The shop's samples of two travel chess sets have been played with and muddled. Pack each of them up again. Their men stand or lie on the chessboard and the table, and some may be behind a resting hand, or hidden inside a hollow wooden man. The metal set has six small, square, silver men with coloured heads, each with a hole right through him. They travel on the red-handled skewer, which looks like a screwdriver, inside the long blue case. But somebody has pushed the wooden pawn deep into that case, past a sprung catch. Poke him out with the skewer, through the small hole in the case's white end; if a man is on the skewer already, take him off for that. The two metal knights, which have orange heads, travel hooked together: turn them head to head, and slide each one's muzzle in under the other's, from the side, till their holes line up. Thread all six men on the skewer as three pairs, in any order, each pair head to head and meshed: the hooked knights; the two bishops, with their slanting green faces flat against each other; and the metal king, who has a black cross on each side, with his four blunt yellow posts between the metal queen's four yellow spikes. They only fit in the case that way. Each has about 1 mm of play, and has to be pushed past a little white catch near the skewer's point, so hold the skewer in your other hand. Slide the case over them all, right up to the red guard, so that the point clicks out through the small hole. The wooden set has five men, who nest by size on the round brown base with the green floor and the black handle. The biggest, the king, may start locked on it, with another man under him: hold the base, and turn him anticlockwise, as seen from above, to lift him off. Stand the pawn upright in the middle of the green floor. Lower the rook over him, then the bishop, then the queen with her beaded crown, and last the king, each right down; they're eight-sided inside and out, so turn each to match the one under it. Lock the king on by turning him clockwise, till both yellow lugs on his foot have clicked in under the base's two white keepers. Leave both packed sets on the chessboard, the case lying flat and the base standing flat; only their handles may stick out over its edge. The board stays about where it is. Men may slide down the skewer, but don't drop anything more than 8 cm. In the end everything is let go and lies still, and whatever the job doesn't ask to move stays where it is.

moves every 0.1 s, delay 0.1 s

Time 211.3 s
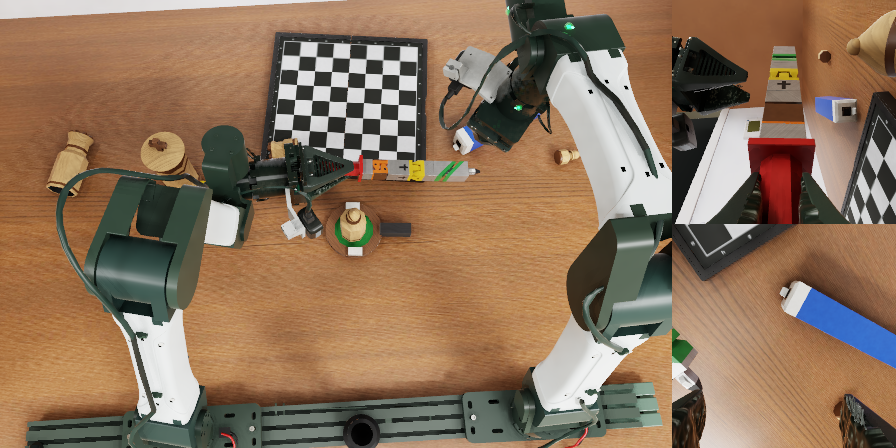C571 R552688351493598520563489577063 L501696337599505515494600506019

R513516507498532502500
R513516507498532502500
R513516507499532501500
R513514508499531501500
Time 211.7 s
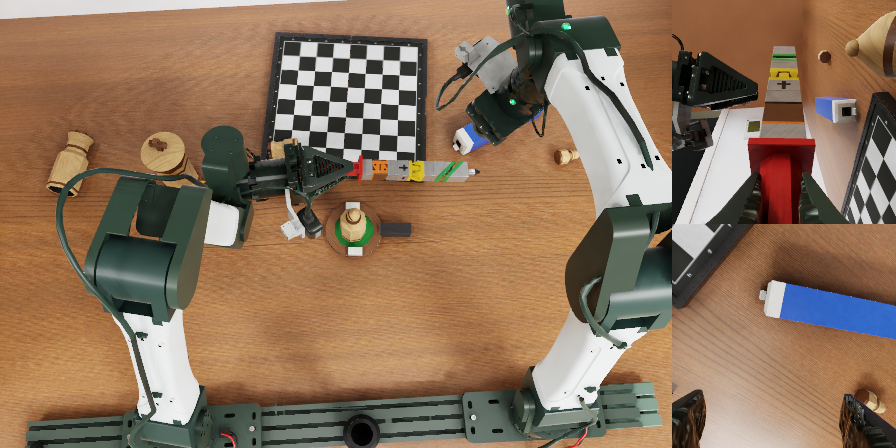C571 R554691354496598522583491555063 L501696337599505515494600506019

R513514508500531501500
R514514509500531501500
R514511510501532501500
R514510511501532501500
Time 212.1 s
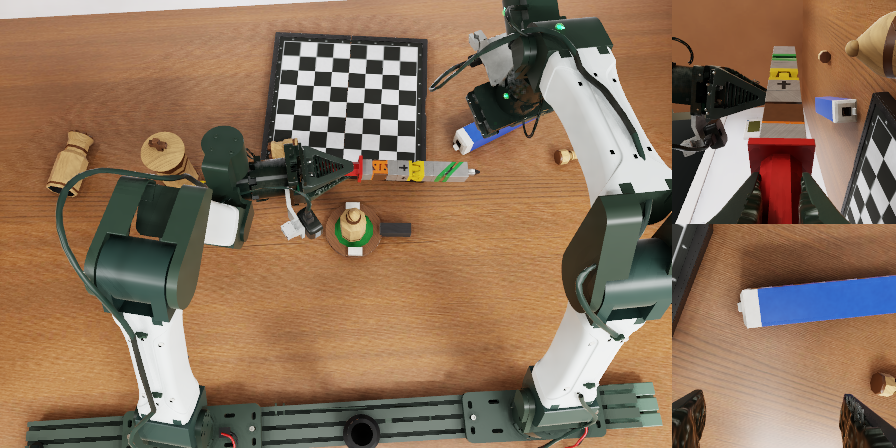C571 R556695356502598521595492530063 L501696337599505515494600506019

R514508514503532501500
R514505515504532501500
R514504515504532501500
R514505515504532501500
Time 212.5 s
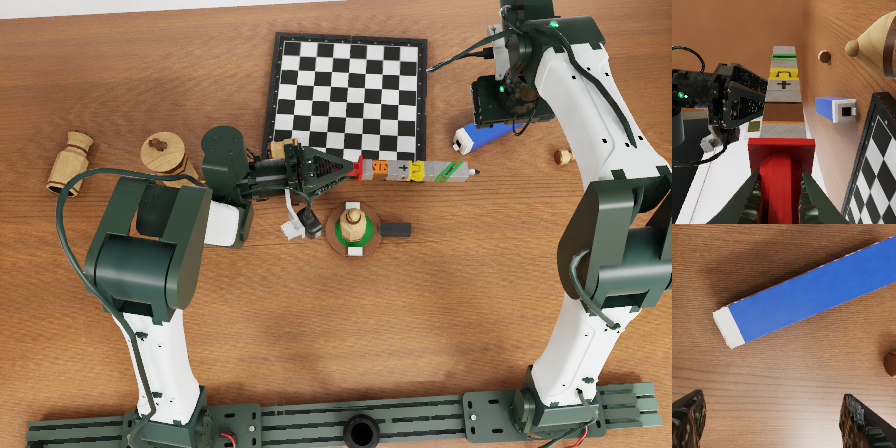C571 R558697359506598520600493501063 L501696337599505515494600506019

R514506515503532501500
R514506514503532501500
R515506513503532501500
R515506512503531500500
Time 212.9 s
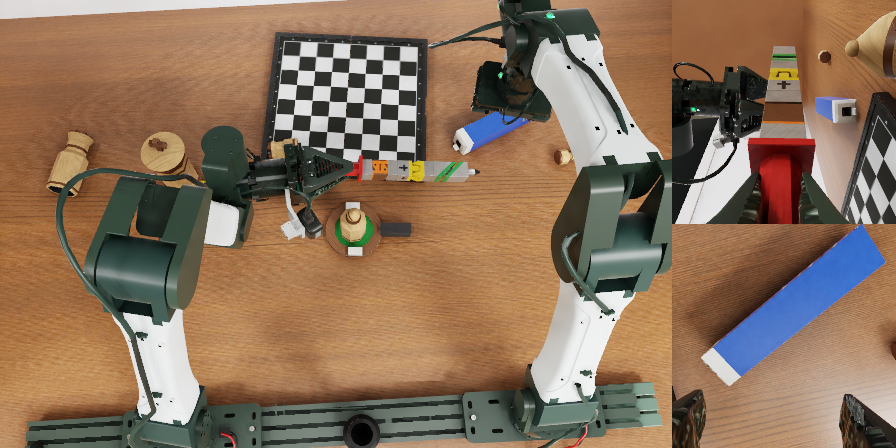C571 R561700364511597520596495471063 L501696337599505515494600506019

R515506512503531500500
R515506512503531500500
R515506512503532500500
R515506512503532500500
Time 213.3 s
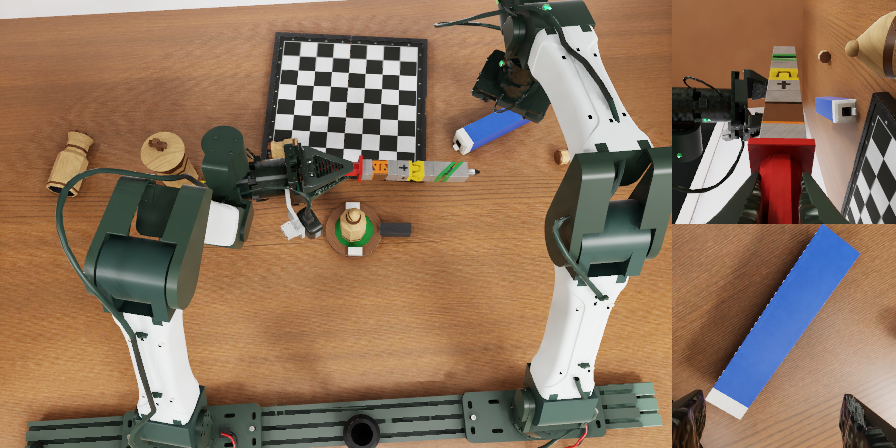C571 R563702367515597517584497445063 L501696337599505515494600506019

R515507512503532500500
R516510513503532500500
R516512513503532500500
R515515510503525499500
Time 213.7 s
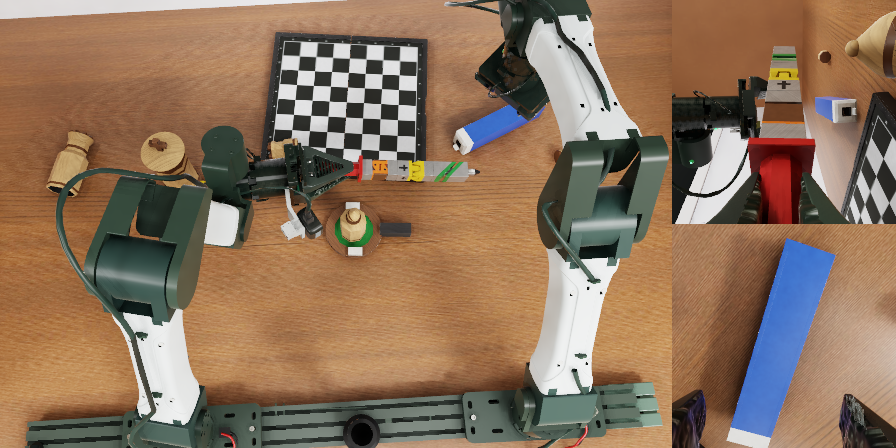C571 R566705371518598513564499423063 L501696337599505515494600506019

R514516507503517498500
R512514506502511498500
R512514503501508498500
R511516501499506498500
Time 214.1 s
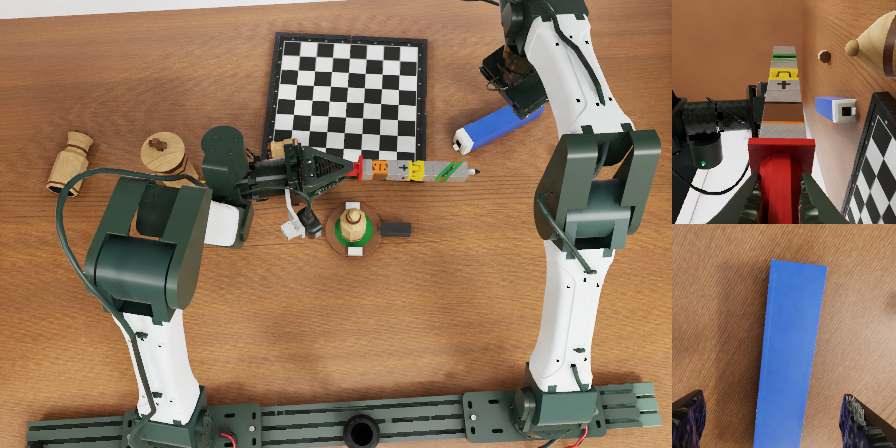C571 R567709373519597513553501415063 L501696337599505515494600506019

R511515501499505498500
R510516500499505497500
R510515500499505497500
R510514499498504497500
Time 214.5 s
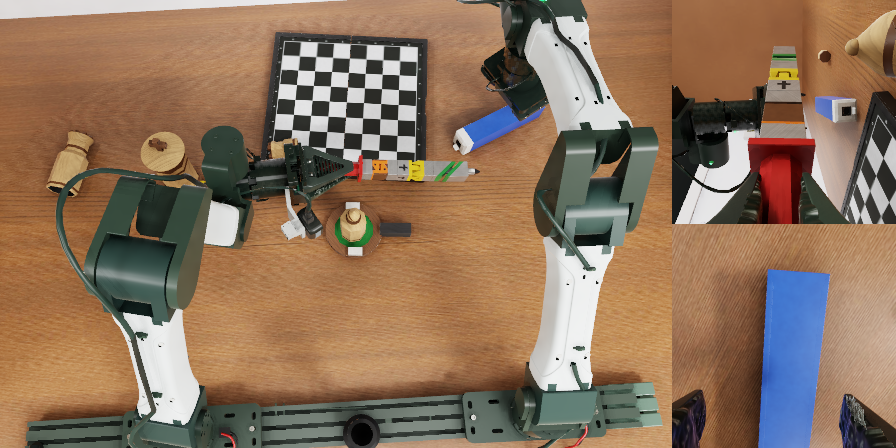C571 R568711374519597514550502414063 L501696337599505515494600506019

R509513497498503498500
R509510498498503498500
R508507498499502498500
R507507497499502498500
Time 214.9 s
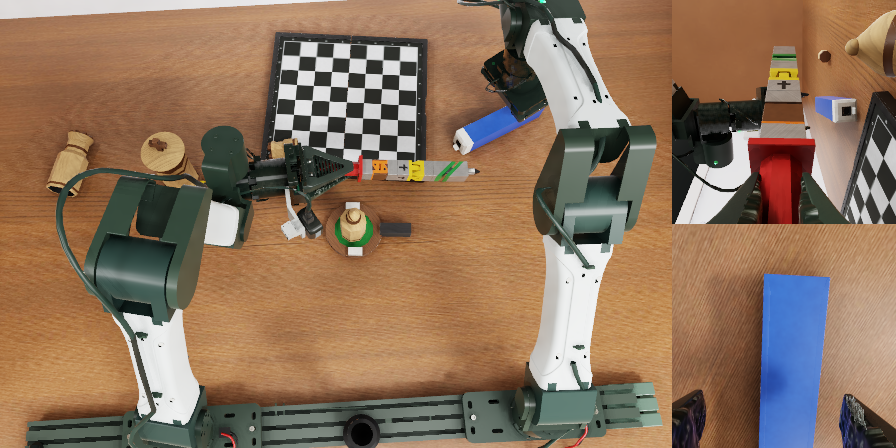C571 R569712374520597513549501413063 L501696337599505515494600506019

R507507497499502498500
R507507497498502497500
R507505497498501498500
R505504498
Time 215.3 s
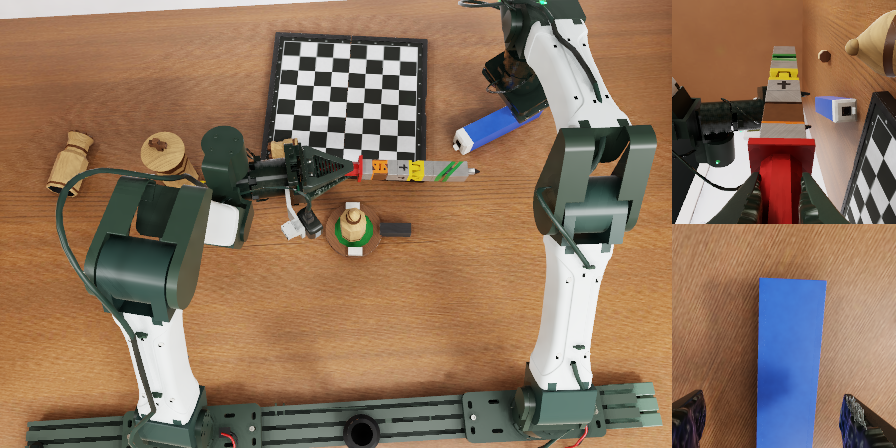C571 R570714374521597512548501412063 L501696337599505515494600506019

R503503498
R501502498
R500502498
hold
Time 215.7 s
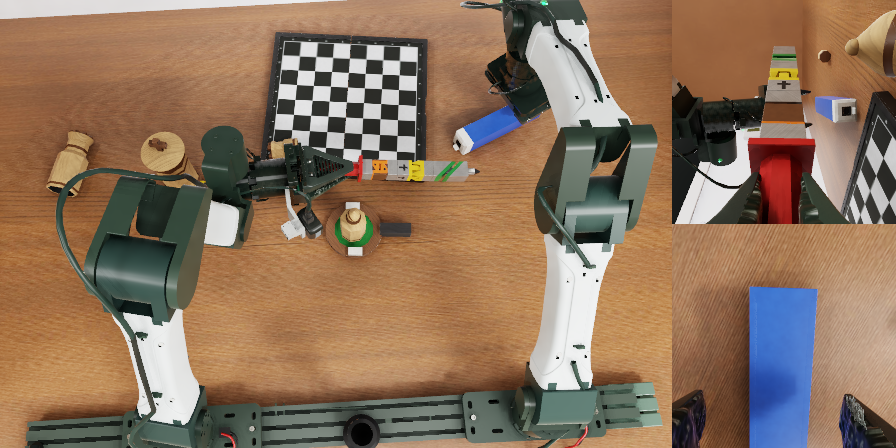C571 R571714374522597512548500412063 L501696337599505515494600506019

hold
hold
hold
R503514501501501499500
R507528503
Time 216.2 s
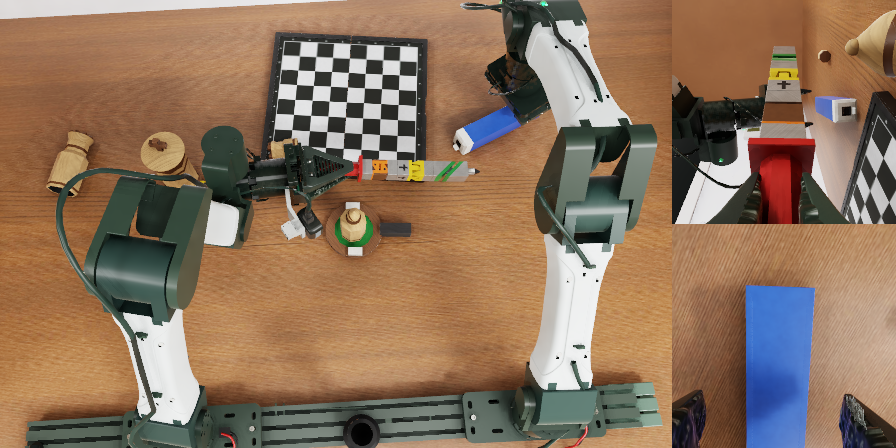C571 R571715374522597512548500412063 L501696337599505515494600506019

R508533502
R509531502
R506519501
R503507501
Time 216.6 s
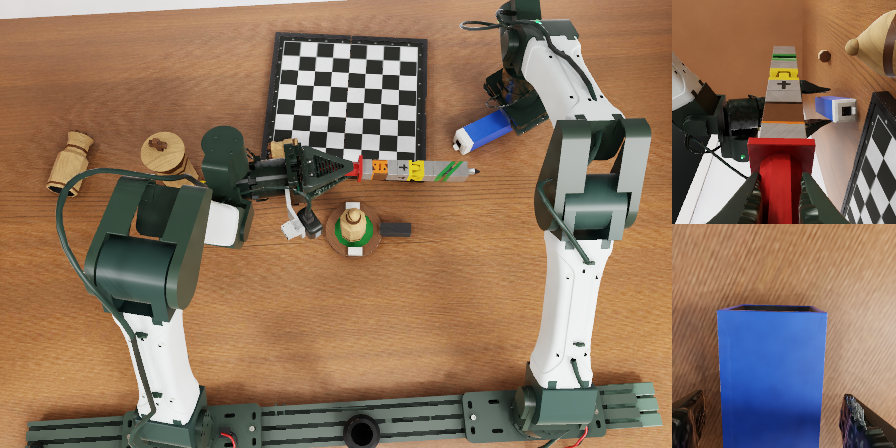C571 R573726374522597511546499411063 L501696337599505515494600506019

R501499502
R501499502
R501499502501499500460
R501499502501499500460
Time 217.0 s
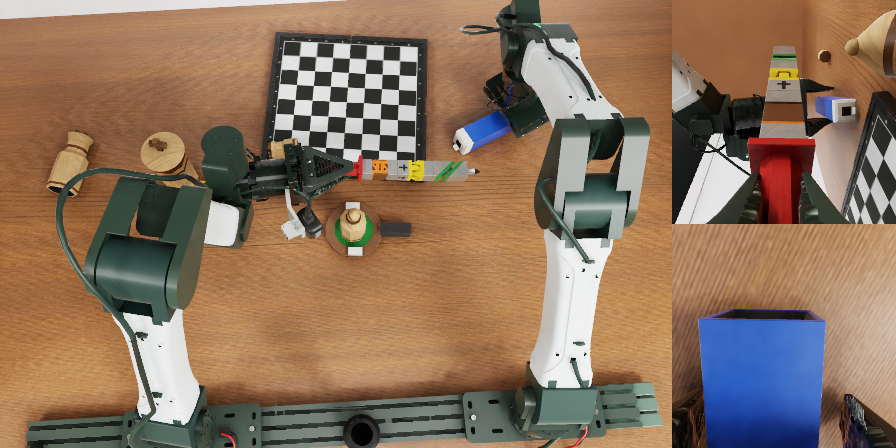C571 R573726375522597512546500411043 L501696337599505515494600506019

R501499501500499500460
R501499500500499500467
R500499500500499500467
R500499500500500500467
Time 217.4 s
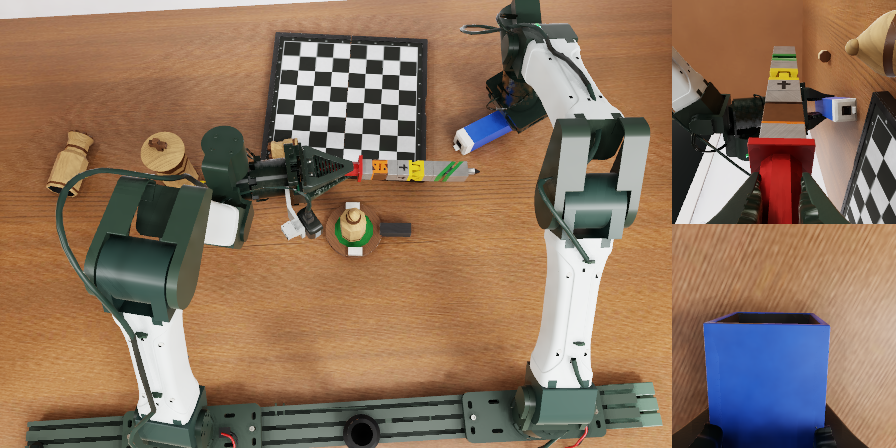C571 R573726375522597512547500412034 L501696337599505515494600506019

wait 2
R500484505503500500490 L507494505500499499490
R500470510506500500490 L513488509500499497490
R500462513508500500490 L516485511500499496490
R499449513509497500490 L515490510498499497490
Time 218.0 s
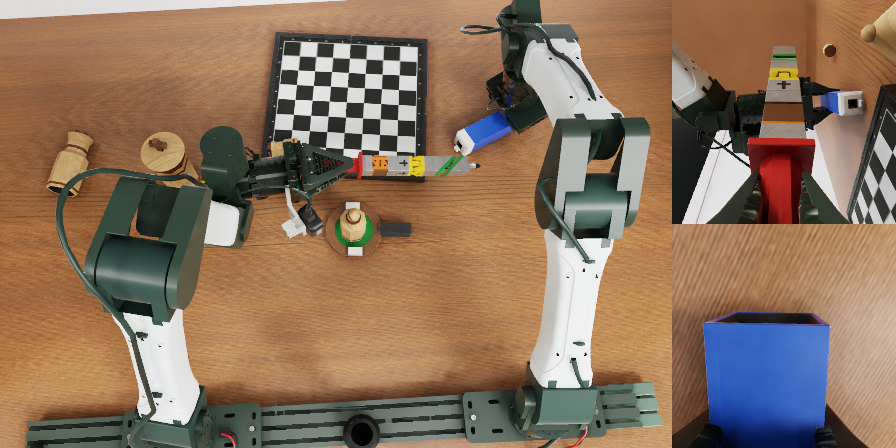C571 R574726374523597510547498412034 L502693339599503517496599510020

R499438512510494500490 L512497507496500498490
R498444505509486499490 L508501505496500499490
R498456500508480499490 L507501505
R497468493505476499490 L507501505
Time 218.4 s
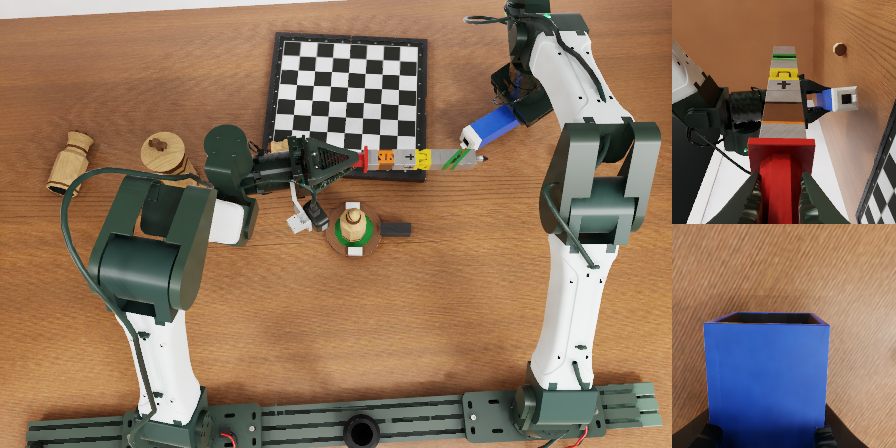C571 R574716374522596516556501417034 L503692339599502517497600508019

R496478490503473499490 L507501505
R495479493503472500490 L506500503
R493475494504471500490 L504500502
R493472496505470501490 L502499501
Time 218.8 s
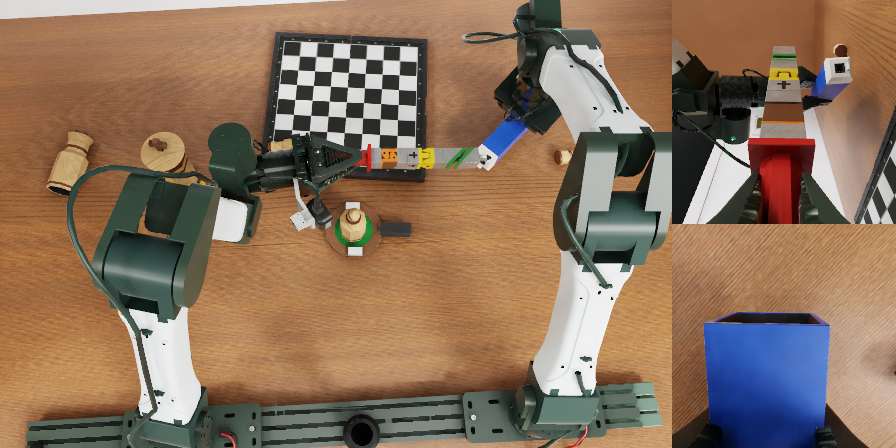C571 R575716369520596520576498435034 L505692340599502516497600507019

R492472496505470501490
R492473496505470501490
R491474495505470501490
R491475495505469501490
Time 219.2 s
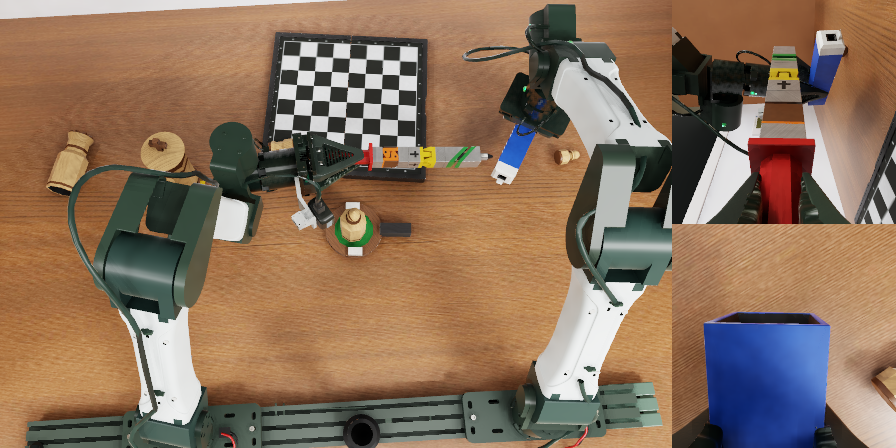C571 R575714365514596524591498458034 L505692340599502516497600507019

R491475495506469501490
R491475496506469501490
R490475495506469501490
R490475496506469501490
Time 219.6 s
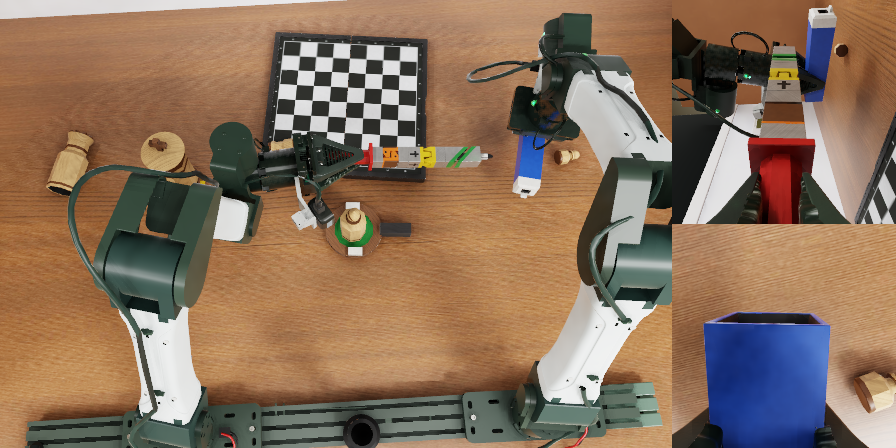C571 R575712361507596527599497486034 L505692340599502516497600507019

R490475496506469501490
R490475496506469501490
R489476495506469501490
R489476494506469502490
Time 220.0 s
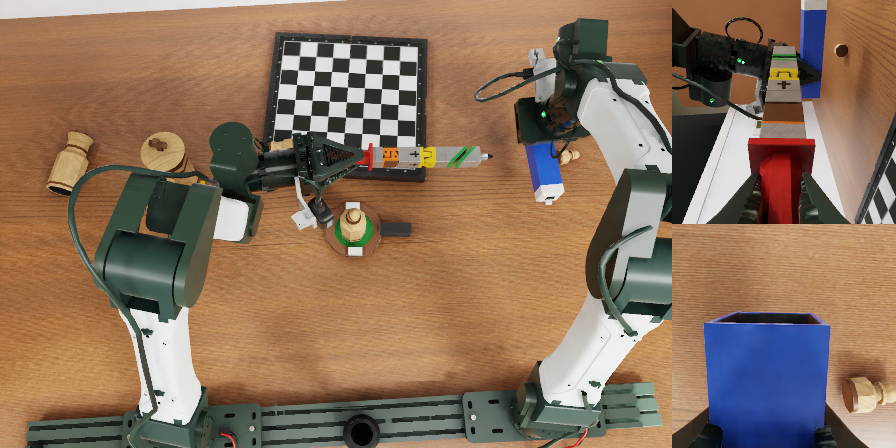C571 R574709358500596529599496514034 L505692340599502516497600507019

R489477493505469502490
R489477493505469502490
R489477493506469502490
R489474497508469502490
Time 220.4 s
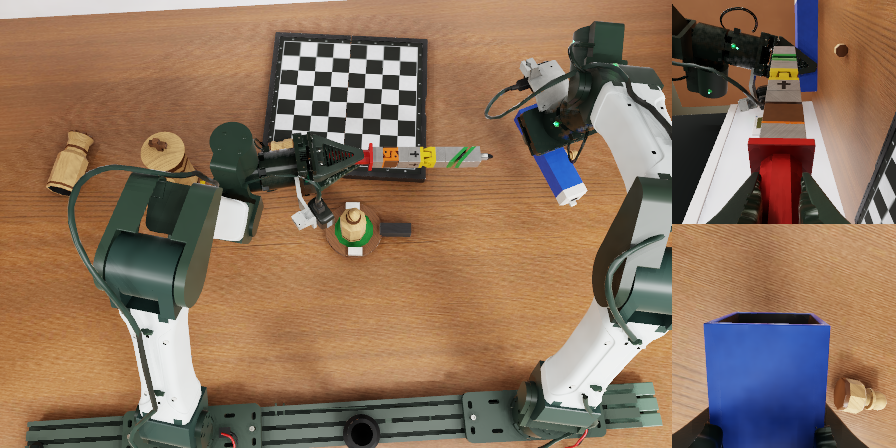C571 R574708355492596526591496542034 L505692340599502516497600507019

R490471501509469501490
R489474500507469501490
R489476499507469502490
R490475502508469502490
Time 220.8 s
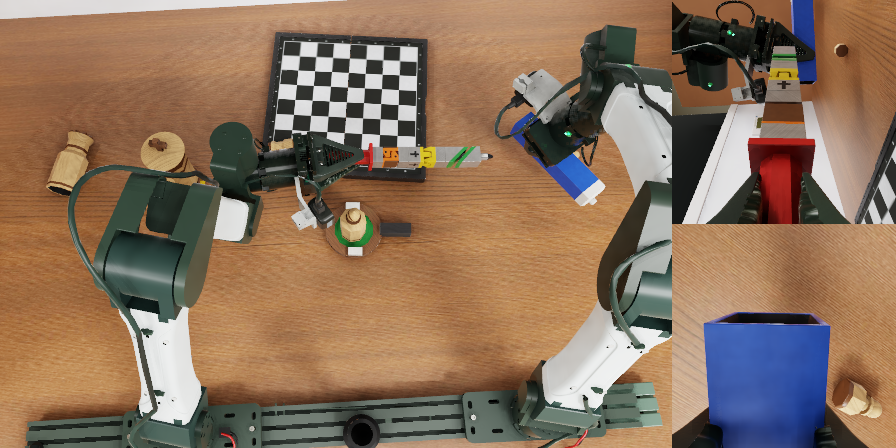C571 R574707350485597521575497566034 L505692340599502516497600507019

R491477502508469503490
R491477501508469503490
R491479499507469503490
R490479499507469503490
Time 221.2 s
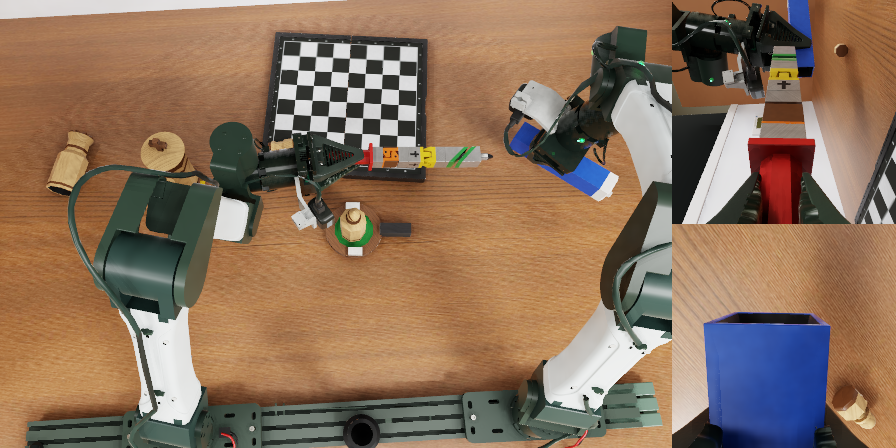C571 R573705346479597516553498585034 L505692340599502516497600507019

R490480500507469503490
R491479502508470503490
R491479503509470503490
R487480503508470503490
